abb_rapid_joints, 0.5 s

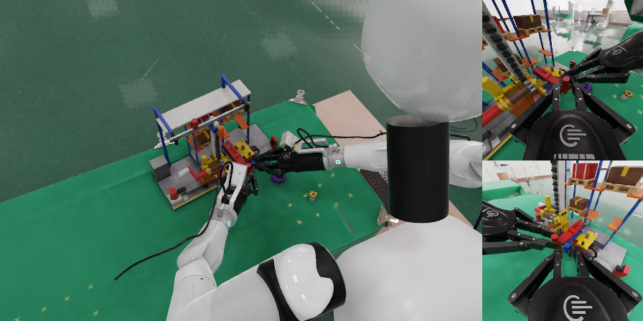R joints 57 -63 -62 44 -24 -33 -32, 533 -3 104, 57 70 -42, 78 -63 0, 21. L joints -41 64 44 -54 25 27 39, 517 28 114, 68 -63 -37, -68 -73 0, 24. Camera -133 351 1196, 52 -24 -82, -42 -91 0
T_ROB_R: MoveAbsJ [57.5,-62.9,-61.8,43.5,-23.7,-32.5,-32.3], vmax, fine, tool0;
T_ROB_R: g_MoveTo 20.9;
T_ROB_L: MoveAbsJ [-41.3,64.0,43.6,-54.3,25.3,26.6,39.2], vmax, fine, tool0;
T_ROB_L: g_MoveTo 23.7;

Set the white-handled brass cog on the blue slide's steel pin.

T_ROB_R: MoveAbsJ [54.1,-50.8,-61.9,57.1,-21.0,-32.9,-24.3], vmax, fine, tool0;
T_ROB_R: g_MoveTo 35.7;
T_ROB_L: MoveAbsJ [-39.4,57.7,50.4,-66.6,26.8,19.6,34.2], vmax, fine, tool0;
T_ROB_L: g_MoveTo 47.3;
